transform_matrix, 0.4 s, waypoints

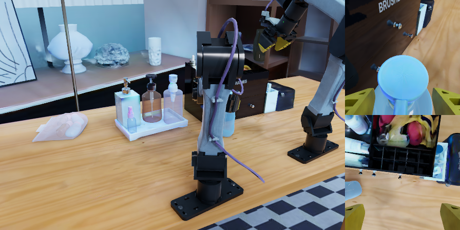R 278 -275 304, 49 3 -87, 2 -100 -2, 74. L 258 -52 132, 34 -86 -39, -93 -38 2, 54. Camera -445 618 503, 78 -48 -41, -53 -85 0
right matrix: 0.870 0.018 0.493 0.278 0.005 -1.000 0.027 -0.275 0.494 -0.021 -0.869 0.304; gripper: 0.074
left matrix: 0.165 -0.925 0.341 0.258 -0.351 -0.379 -0.856 -0.052 0.922 0.022 -0.387 0.132; gripper: 0.054

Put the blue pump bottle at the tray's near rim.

right matrix: 0.869 0.017 0.494 0.278 0.005 -1.000 0.026 -0.275 0.494 -0.020 -0.869 0.304
left matrix: 0.156 -0.926 0.343 0.261 -0.357 -0.377 -0.855 -0.052 0.921 0.011 -0.389 0.134; gripper: 0.014
